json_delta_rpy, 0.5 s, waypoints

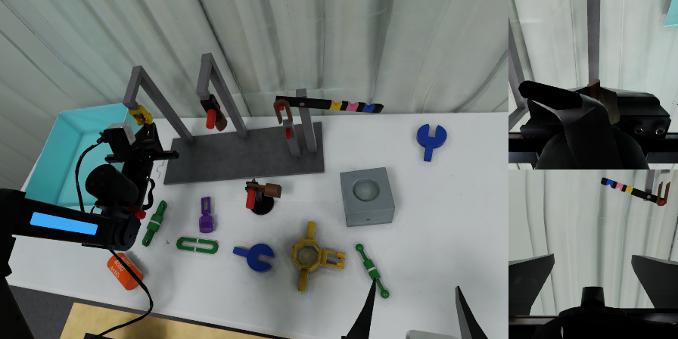R 249 -247 264, 100 3 -5, -3 100 0, 85. L 532 277 186, 99 12 0, -12 99 0, 16. Camera 165 -189 705, 45 32 -84, 20 -95 -26

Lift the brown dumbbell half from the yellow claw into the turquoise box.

{"right": {"position": {"x": 0.0, "y": 0.0, "z": 0.1}}, "left": {"position": {"x": -15.2, "y": -3.6, "z": -2.2}, "rotation": {"roll": 0.0, "pitch": -0.1, "yaw": 0.0}, "grip": 0.00}}
